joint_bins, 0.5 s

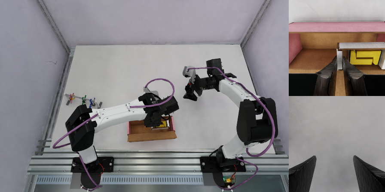R joints 7 93 61 -28 -45 -51, 344 -161 100, 26 74 -62, 94 -34 0, 65. L joints -65 100 79 -63 -21 -68, 168 19 104, 37 4 -93, 8 -100 -1, 8. Camera -167 21 946, 50 4 -87, 0 -100 -4

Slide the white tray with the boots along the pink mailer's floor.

128 128 128 128 128 128 196 128 132 112 147 128 128 0
